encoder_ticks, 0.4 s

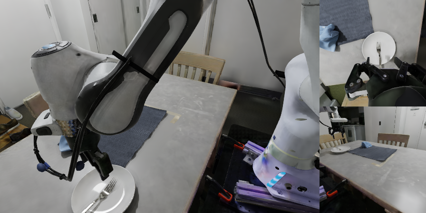R joints 21 20 15 -120 -9 138 -40, 475 328 137, 0 -2 -100, -98 18 -1, 88. Camera 161 515 569, 40 -72 -56, -87 -49 0
2284,2270,2213,678,1947,3623,1588,88

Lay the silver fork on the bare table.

2290,2336,2219,742,1928,3628,1545,88
